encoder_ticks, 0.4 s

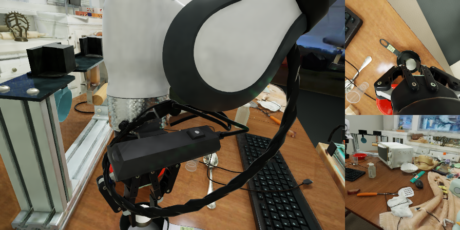R joints 24 41 6 -95 9 132 62, 561 358 63, -16 14 -98, 64 77 0, 37. Camera 461 560 374, 28 -85 -45, -93 -36 10
2324,2511,2118,963,2149,3555,2755,37

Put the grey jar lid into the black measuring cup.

2323,2506,2119,955,2150,3556,2754,1
